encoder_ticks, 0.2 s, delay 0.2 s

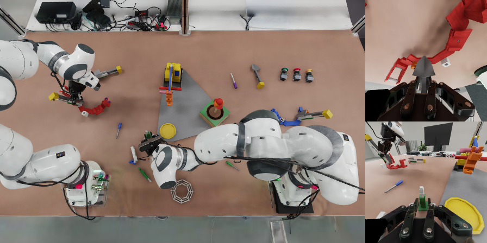R joints 76 53 10 -90 -100 126 136, 208 214 35, 78 38 -50, 43 -90 -2, 28. L joints 19 11 -22 -137 40 116 26, 386 631 116, -33 52 -79, -84 -54 0, 26. Camera -83 20 1058, 34 0 -94, 0 -100 0
2918,2654,2166,1029,912,3481,3592,28,2270,2168,1794,490,2498,3368,2347,26

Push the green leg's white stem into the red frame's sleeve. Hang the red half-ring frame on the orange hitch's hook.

2918,2647,2166,1025,912,3480,3592,28,2270,2168,1794,490,2498,3368,2347,0
